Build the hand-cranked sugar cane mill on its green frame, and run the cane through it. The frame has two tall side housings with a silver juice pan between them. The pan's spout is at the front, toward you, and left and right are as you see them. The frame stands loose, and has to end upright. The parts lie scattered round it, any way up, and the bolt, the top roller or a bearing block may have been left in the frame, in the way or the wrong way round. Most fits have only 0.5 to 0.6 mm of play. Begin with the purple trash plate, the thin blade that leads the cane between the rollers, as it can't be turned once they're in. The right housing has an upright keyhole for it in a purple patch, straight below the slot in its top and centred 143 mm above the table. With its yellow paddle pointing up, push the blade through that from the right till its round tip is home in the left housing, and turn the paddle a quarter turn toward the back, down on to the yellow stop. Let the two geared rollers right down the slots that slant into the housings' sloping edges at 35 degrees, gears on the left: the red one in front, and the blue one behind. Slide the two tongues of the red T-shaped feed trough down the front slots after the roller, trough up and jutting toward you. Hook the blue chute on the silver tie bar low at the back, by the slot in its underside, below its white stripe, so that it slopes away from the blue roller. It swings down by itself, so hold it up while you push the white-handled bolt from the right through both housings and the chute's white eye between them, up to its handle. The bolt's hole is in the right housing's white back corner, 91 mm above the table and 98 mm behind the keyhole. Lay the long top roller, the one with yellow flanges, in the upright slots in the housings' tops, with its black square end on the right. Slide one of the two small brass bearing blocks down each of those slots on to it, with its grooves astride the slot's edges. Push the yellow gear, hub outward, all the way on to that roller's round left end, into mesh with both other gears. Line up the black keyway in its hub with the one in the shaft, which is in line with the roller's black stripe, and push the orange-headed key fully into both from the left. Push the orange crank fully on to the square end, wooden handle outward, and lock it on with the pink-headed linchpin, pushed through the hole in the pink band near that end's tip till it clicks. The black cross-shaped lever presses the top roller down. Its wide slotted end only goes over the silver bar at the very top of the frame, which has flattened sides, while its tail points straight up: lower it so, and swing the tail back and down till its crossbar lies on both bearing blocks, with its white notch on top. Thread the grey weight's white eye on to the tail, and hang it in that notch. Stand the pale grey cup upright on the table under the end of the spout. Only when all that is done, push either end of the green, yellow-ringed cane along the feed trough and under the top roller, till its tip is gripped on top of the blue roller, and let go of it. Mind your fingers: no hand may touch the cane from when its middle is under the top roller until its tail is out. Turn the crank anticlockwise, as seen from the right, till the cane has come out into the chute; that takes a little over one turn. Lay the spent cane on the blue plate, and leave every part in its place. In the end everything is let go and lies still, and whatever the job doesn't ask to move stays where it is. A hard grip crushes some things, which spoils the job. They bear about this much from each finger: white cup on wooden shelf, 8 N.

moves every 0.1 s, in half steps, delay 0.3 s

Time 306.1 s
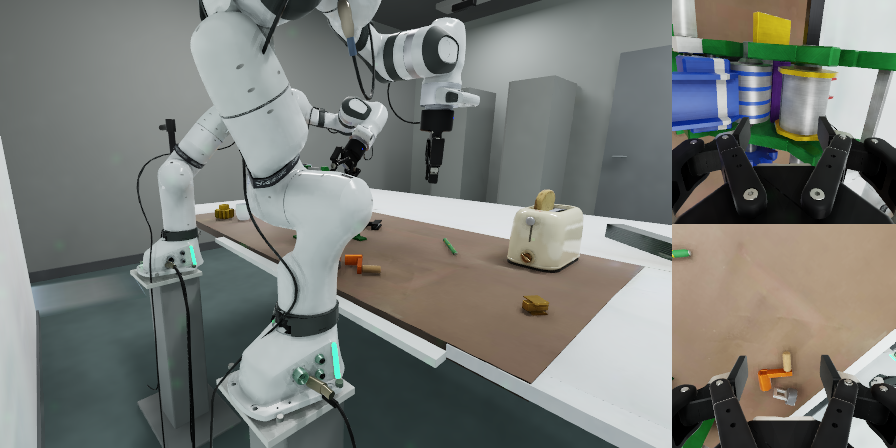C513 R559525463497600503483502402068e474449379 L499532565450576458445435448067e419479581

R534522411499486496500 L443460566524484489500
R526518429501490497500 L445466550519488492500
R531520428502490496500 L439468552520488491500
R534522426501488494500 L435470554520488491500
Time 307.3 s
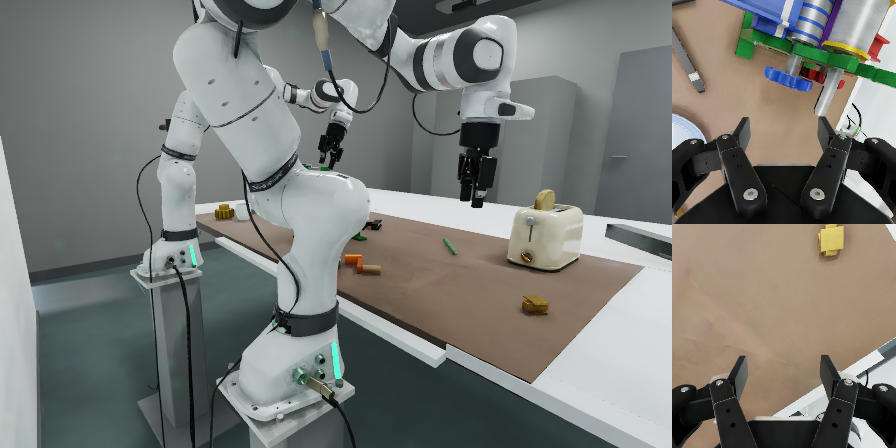C513 R572534432498600504497504400068e470452373 L490522595473592472452462421067e395458579

R566554440493490497500 L419488555523484487500
R554546451492492498500 L430488539518488490500
R558552458492494498500 L422490539516486489500
R566556462490494500500 L419492541518486488500
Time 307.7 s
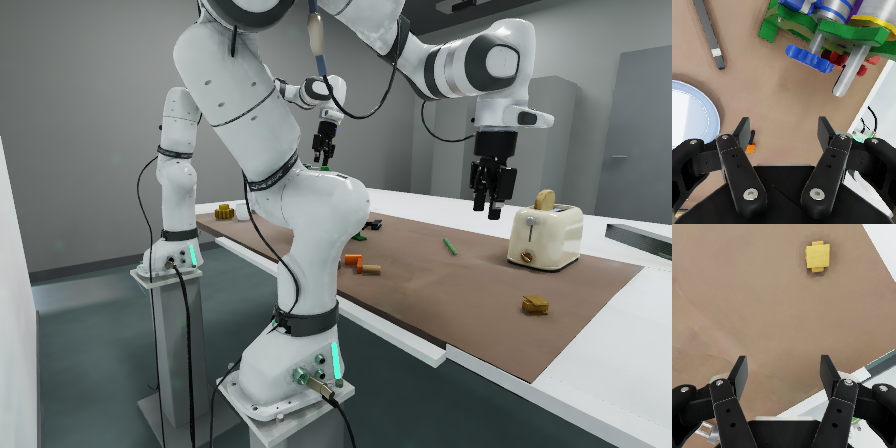C513 R579539423499600506502506400068e471452372 L483520605482596480457474414067e385452575

R577564460492492498500 L413496553521482485500
R564550466490494500500 L423494536516486489500
R567552471490494500500 L416498533516486489500
R570552479491494501500 L412502531518486488500
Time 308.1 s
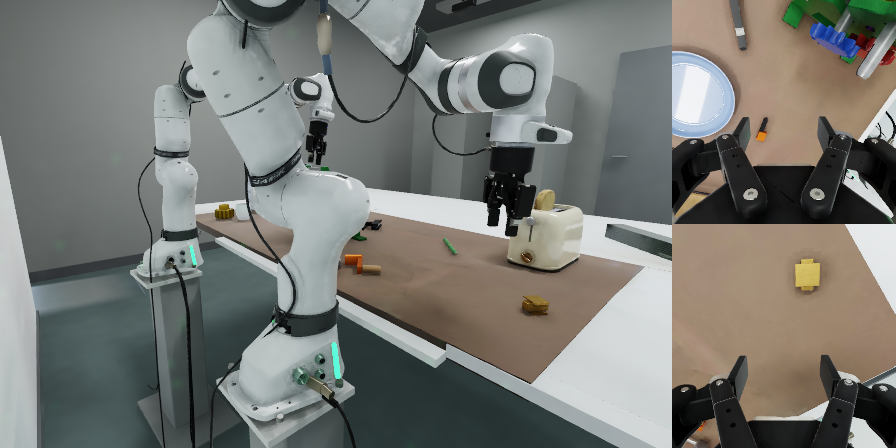C513 R585547419500600506505506400068e477450376 L476520614490599487462484409067e376449570

R572554482493494500500 L412508534517484486500
R565550485494494502500 L417506528515486487500
R553548488496496501500 L433502512512490492500
R542544493 L451496500507494495500
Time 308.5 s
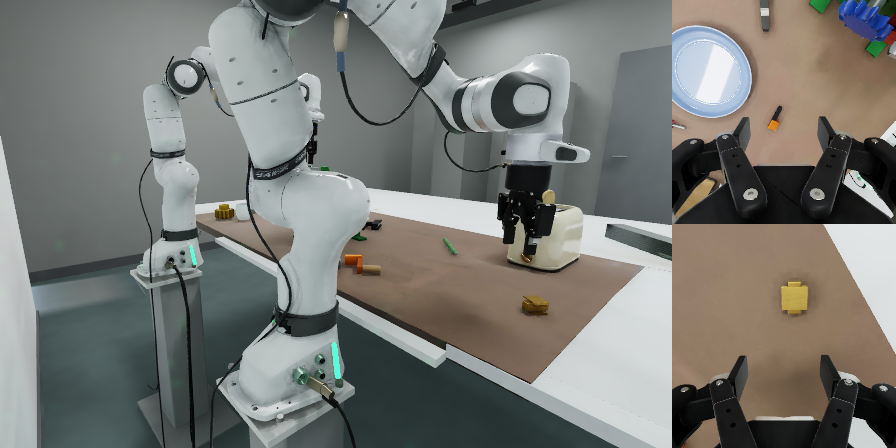C513 R592554415501600503507503400068e484448381 L470520620496600494467493406067e368447565

R531538496 L467494491
R527532496 L475492493
R522528497 L478492493
R519524496 L479492495
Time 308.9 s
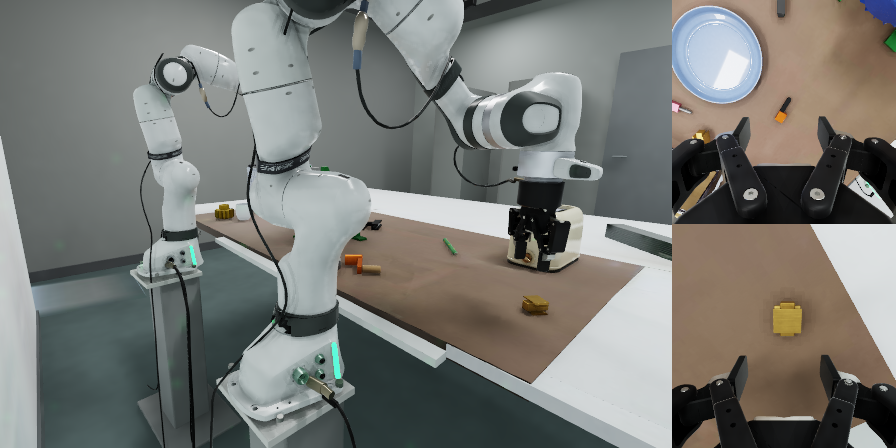C513 R598562414501600502510502400068e492446388 L462522624501600500472501404067e360446560

R519524496 L479492495
R518524498 L484492494
R518524498 L489496495
R515520497 L495498496
